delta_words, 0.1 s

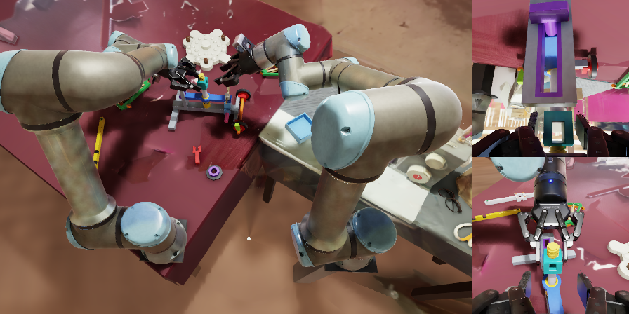R -61 744 716, -74 64 20, 26 0 97, 56. L -142 804 737, 88 42 -21, 23 0 97, 47. Camera 975, -1 88 47, 100 1 0

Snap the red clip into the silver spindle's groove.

R right 0 close 1 L left 6 up 3 away 2 open 1
